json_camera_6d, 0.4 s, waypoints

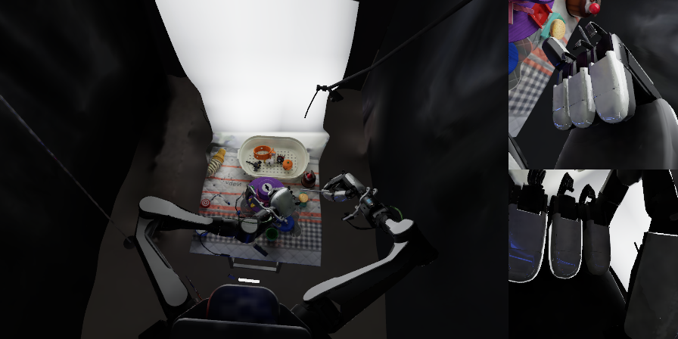R 281 86 1181, -97 -11 20, -22 69 -69, 13, tips 36 90 69, 38 51 74, 22 74 7, 37 72 -7, 50 71 -23. L 73 131 1120, -1 26 97, 80 -58 17, 42, tips 24 -105 80, 24 -37 81, 19 -76 9, 34 -74 0, 49 -77 -18. Camera 1162, 1 -52 -86
{"right": {"position": [0.281, 0.086, 1.181], "rotation": [0.063, 0.718, 0.693, -0.220, 0.687, -0.692], "gripper": 0.013, "thumb": [0.036, 0.090, 0.069], "index": [0.038, 0.051, 0.074], "middle": [0.022, 0.074, 0.007], "ring": [0.037, 0.072, -0.007], "little": [0.050, 0.071, -0.023]}, "left": {"position": [0.073, 0.131, 1.120], "rotation": [-0.599, -0.775, 0.201, 0.801, -0.576, 0.166], "gripper": 0.042, "thumb": [0.024, -0.105, 0.080], "index": [0.024, -0.037, 0.081], "middle": [0.019, -0.076, 0.009], "ring": [0.034, -0.074, 0.000], "little": [0.049, -0.077, -0.018]}}

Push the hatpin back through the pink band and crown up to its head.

{"right": {"position": [0.281, 0.086, 1.181], "rotation": [0.062, 0.718, 0.693, -0.220, 0.687, -0.693], "gripper": 0.000, "thumb": [0.036, 0.091, 0.069], "index": [0.038, 0.050, 0.074], "middle": [0.022, 0.074, 0.007], "ring": [0.037, 0.072, -0.007], "little": [0.050, 0.071, -0.023]}, "left": {"position": [0.038, 0.095, 1.111], "rotation": [-0.857, -0.413, 0.308, 0.491, -0.836, 0.245], "gripper": 0.089, "thumb": [0.021, -0.119, 0.081], "index": [0.021, -0.024, 0.083], "middle": [0.019, -0.076, 0.009], "ring": [0.034, -0.074, 0.000], "little": [0.049, -0.077, -0.018]}}
